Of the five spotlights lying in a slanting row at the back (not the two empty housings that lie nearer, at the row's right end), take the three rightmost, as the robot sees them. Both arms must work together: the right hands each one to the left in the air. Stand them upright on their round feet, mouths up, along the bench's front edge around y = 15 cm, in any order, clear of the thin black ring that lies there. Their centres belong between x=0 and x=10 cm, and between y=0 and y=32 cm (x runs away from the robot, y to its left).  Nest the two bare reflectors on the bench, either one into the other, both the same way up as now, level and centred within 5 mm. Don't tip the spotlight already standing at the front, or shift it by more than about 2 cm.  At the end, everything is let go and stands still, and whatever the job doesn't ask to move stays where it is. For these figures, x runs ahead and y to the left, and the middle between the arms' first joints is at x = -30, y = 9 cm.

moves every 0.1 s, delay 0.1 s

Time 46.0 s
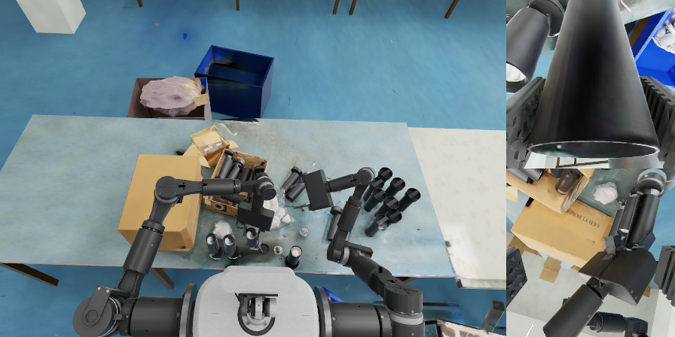C557 R549774390421561502523534409080e597800341 L508809359486589456594498465051e437724370

L499505496
hold
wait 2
R500506501500499498500e503501499
R500524502502496492500e514504498
R502547503504492483500e527506496
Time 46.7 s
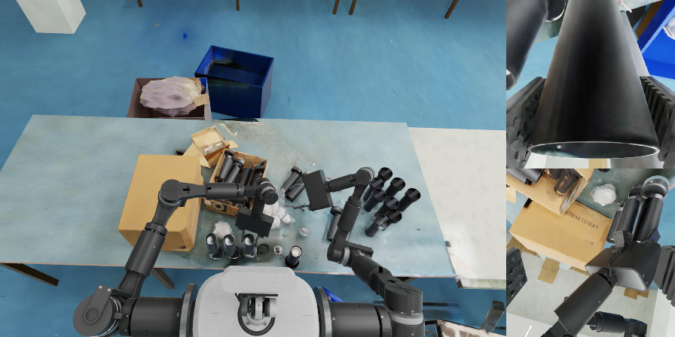C557 R549776390422563502526534409080e599800340 L506812356483587453594500465051e439728369

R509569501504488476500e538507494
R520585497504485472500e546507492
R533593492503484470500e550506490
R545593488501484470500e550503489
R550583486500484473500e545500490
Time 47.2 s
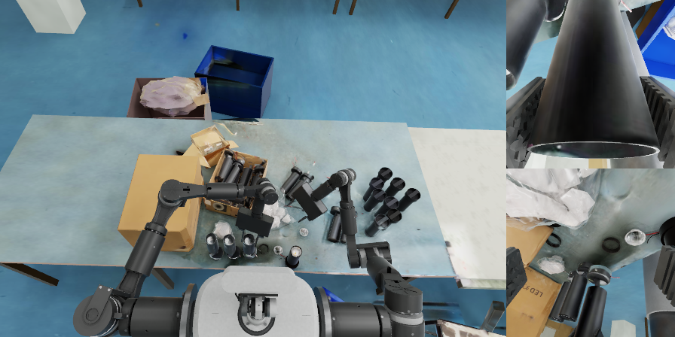C557 R559816390461592493561520423080e618803337 L506812356483587453594500465051e439728369

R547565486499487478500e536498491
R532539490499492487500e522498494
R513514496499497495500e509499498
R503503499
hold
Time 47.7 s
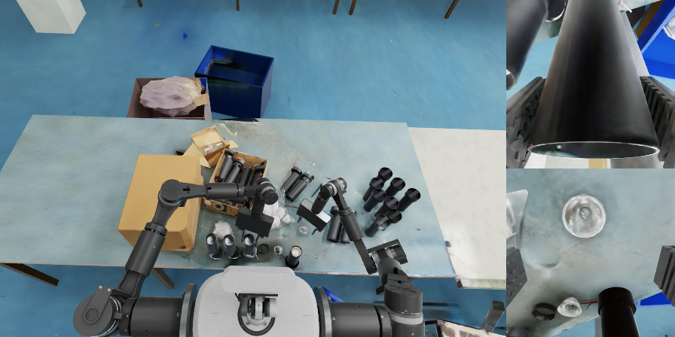C557 R575840385488598487575501434080e632803333 L506812356483587453594500465051e439728369

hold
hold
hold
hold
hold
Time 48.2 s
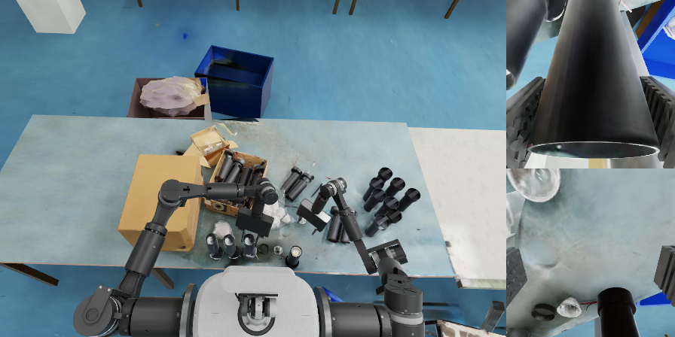C557 R575840385488598487575500434080e632802333 L506812356483587453594500465051e439728369

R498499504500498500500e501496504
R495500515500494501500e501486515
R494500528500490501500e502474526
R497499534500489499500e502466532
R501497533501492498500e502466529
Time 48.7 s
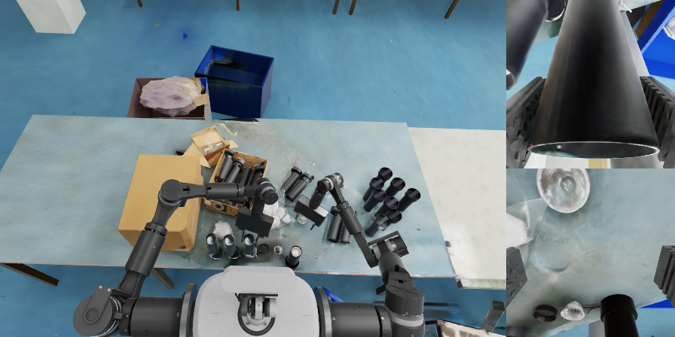C557 R573841392489598485582501443080e633796339 L506812356483587453594500465051e439728369

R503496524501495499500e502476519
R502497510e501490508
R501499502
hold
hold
